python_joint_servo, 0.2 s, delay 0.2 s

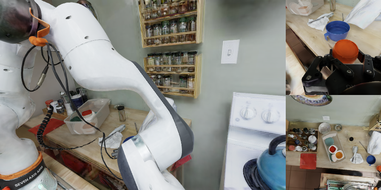R joints -50 29 -26 -127 58 98 17, 267 -326 53, 59 61 -52, 71 -71 -3, 70. Camera -77 -593 508, 78 52 -35, 52 -85 -10
arm.servo_j([-0.875, 0.512, -0.446, -2.223, 1.011, 1.706, 0.305])
arm.gripper.move(0.070)

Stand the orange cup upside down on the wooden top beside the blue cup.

arm.servo_j([-0.895, 0.522, -0.437, -2.209, 1.036, 1.682, 0.285])
arm.gripper.move(0.030)
